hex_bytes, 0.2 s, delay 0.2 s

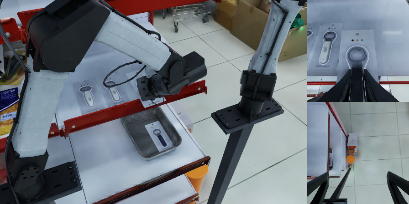R 332 267 860, -18 89 42, 92 0 40, 98. L -18 522 603, -33 65 68, 91 2 42, 22. Camera 915, 0 70 72, 100 0 0

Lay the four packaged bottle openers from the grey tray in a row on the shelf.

8008008008008008000008987D98D78377F57E4E8E
